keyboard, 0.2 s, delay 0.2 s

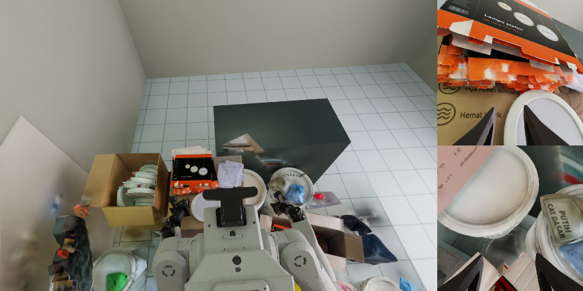R 338 1302 459, -31 74 60, 86 -5 51, 55. L -198 1126 409, 22 45 87, 91 -41 -2, 30. Camera 1220, -1 82 57, 100 2 0

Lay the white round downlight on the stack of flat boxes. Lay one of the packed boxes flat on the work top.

R> d14 f12 s20 k4 q5 l2 z2 L> d2 f2 s9 k3 e1 l7 x1
